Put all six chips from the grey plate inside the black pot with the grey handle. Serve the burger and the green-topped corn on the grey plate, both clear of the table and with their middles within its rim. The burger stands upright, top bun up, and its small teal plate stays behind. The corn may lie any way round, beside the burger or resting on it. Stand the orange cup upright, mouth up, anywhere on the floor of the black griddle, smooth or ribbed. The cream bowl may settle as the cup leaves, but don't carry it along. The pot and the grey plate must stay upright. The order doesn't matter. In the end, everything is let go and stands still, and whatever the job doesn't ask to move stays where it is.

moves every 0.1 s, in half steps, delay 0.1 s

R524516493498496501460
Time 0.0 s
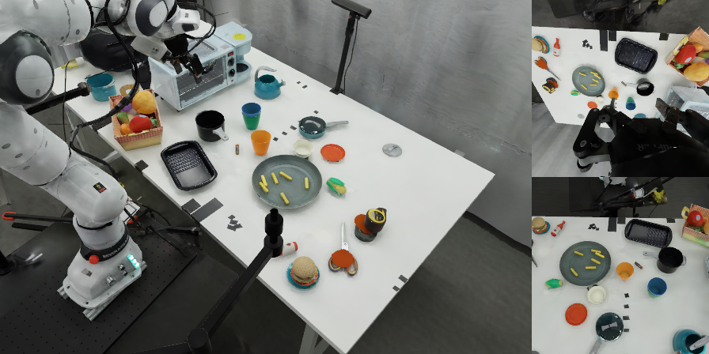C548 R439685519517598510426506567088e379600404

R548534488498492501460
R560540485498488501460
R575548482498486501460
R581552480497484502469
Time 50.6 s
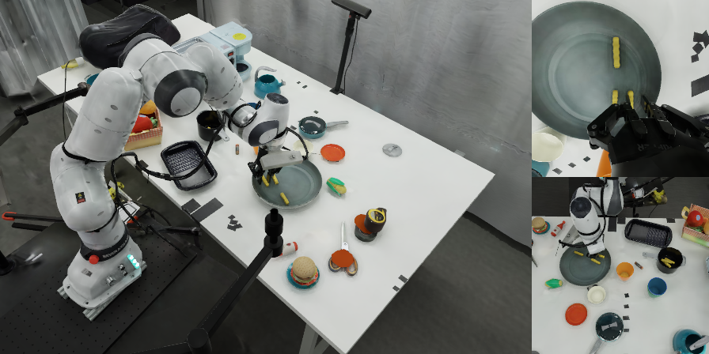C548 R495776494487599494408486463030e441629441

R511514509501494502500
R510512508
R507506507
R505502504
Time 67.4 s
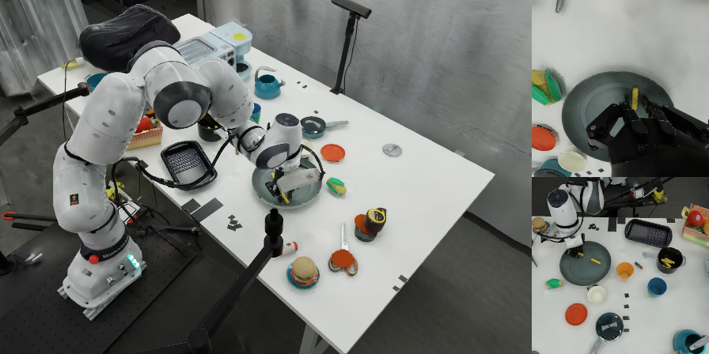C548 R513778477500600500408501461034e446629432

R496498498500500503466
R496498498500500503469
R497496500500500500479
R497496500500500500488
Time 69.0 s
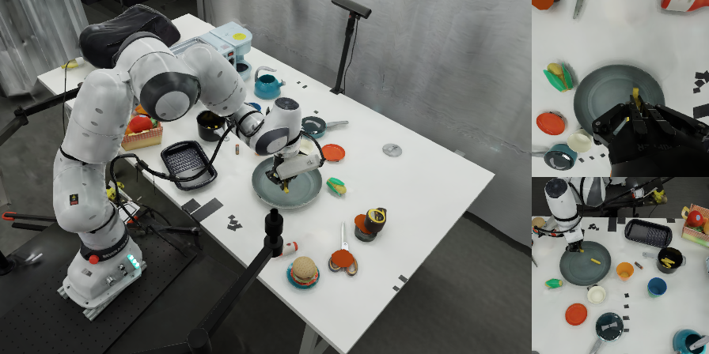C548 R511761481500600499409500459011e438621431

R435436560
R449468543501506502490
R451482549501508502490
R450490554501508502490
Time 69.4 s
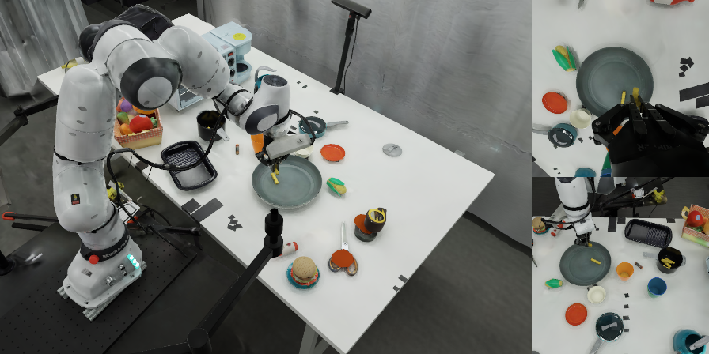C548 R502753489500600499410500457011e430615431

R445492568501508502490
R456494555503508500490
R454494559503508500490
R452496560503508500490
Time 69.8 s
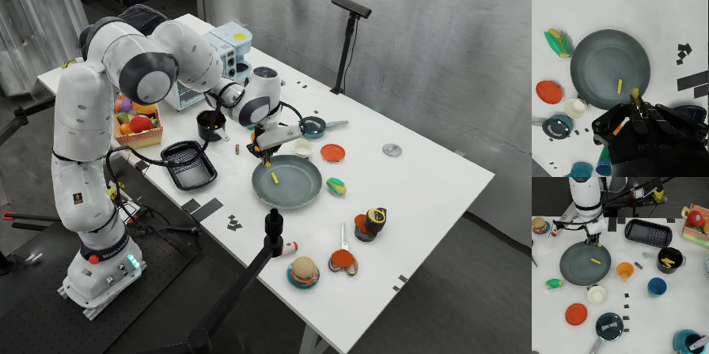C548 R495752498500600499410499457011e428615433

R446498569503510500490
R457498557500508500490
R455500561500508500490
R454500564500508500490
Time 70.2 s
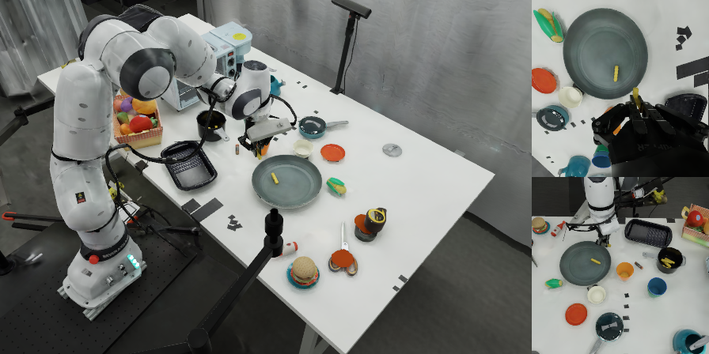C548 R488752505499600500410499457011e426615436

R451500573502508499490
R466500560502508499490
R467500565499508498490
R467502567499508498490
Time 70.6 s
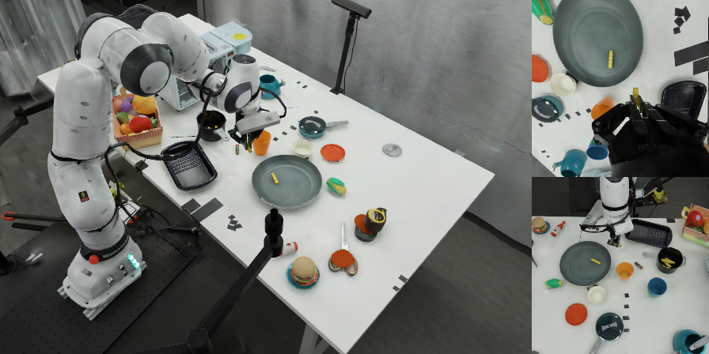C548 R480751514499600500409499458011e424615438

R460504579499506498490
R471508567500506500490
R467512572500506500490
R467514575500508500490
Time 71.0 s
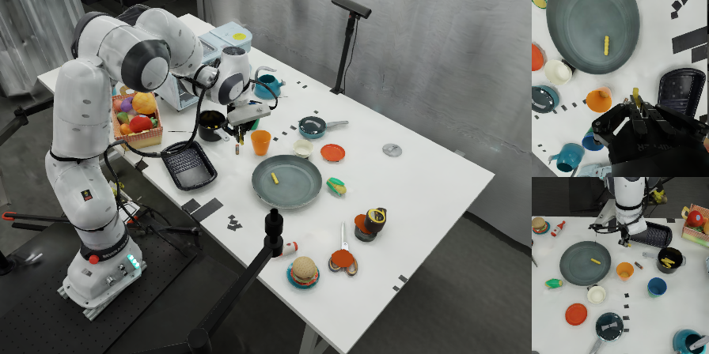C548 R472750523499600500409499458011e422615441

R459516585500508500490
R472516571500506500490
R467516575500506500490
R466514577500506500490
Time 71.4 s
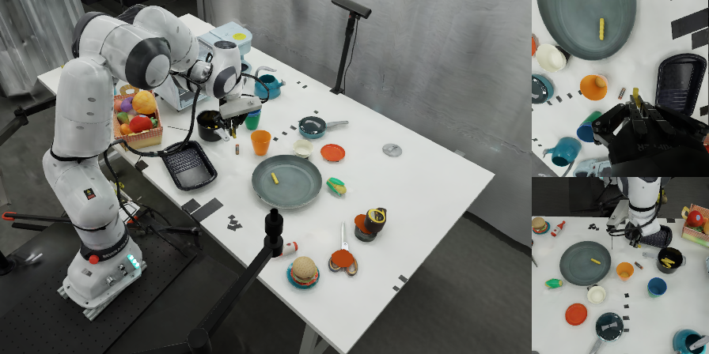C548 R465750531499600500409499458011e421617445

R459514587500508500490
R470514572500508500490
R468516576500506500490
R466518577500506500490
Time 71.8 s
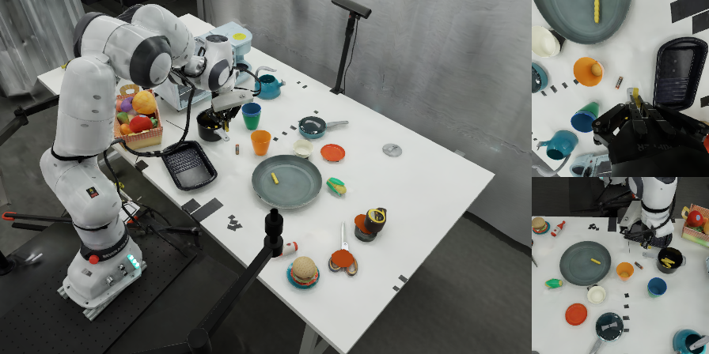C548 R459749539499600500409499458011e421618449

R459518587502506499490
R470518572500508500490
R467526575500508500490
R466534577500508500490
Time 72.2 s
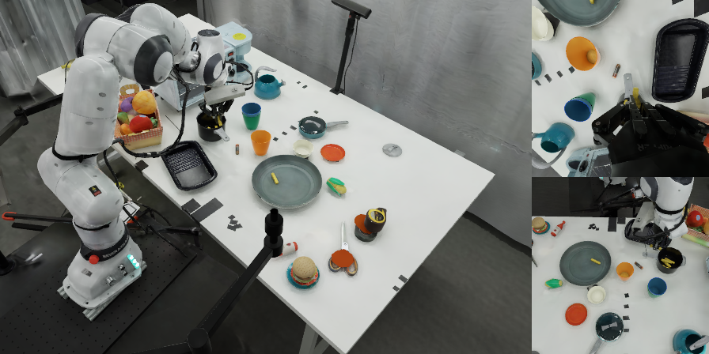C548 R452750548499600500409499458011e420621453

R460542586500506500490
R461564581500506500490
R470576569500506500490
R483582556499508498490
